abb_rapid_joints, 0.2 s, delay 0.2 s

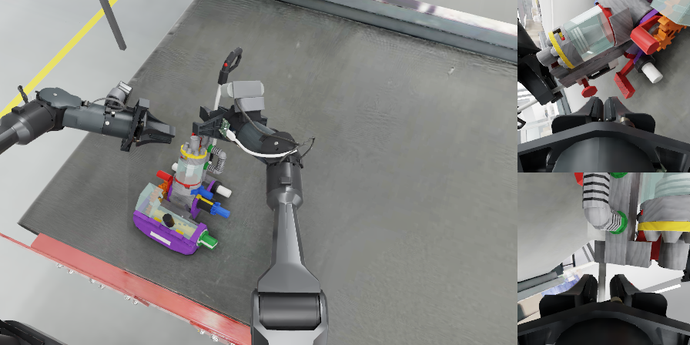R joints 21 137 -123 68 42 -51, 553 62 158, 45 82 -36, -69 57 44, 13. L joints 11 122 -91 -69 61 15, 499 152 108, 38 -78 -49, -22 44 -87, 0. Camera 131 -195 760, 46 17 -87, 35 -94 0
T_ROB_R: MoveAbsJ [21.4,136.8,-122.7,68.1,42.0,-51.0], vmax, fine, tool0;
T_ROB_R: g_MoveTo 13.4;
T_ROB_L: MoveAbsJ [10.5,122.0,-91.1,-69.4,61.4,15.4], vmax, fine, tool0;
T_ROB_L: g_MoveTo 0.0;

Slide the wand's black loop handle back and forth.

T_ROB_R: MoveAbsJ [21.2,138.2,-125.8,67.5,42.7,-47.7], vmax, fine, tool0;
T_ROB_R: g_MoveTo 13.3;
